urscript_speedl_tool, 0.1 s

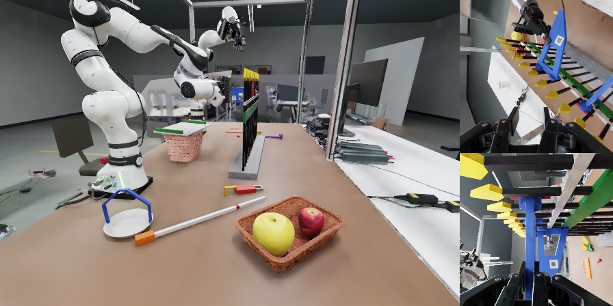R -3 38 1222, 49 0 87, 0 100 -1, 13. L 77 -199 1427, 28 71 -65, -28 71 65, 39. Camera 454, 0 32 95, 100 0 0

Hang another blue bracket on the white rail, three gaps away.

speedl(in_tool([0.000, 0.000, 0.000, 0.00, 0.00, 0.00]), a=5) # right
rq_move(254) # right
speedl(in_tool([0.000, 0.000, 0.000, 0.00, 0.00, 0.00]), a=5) # left
rq_move(140) # left
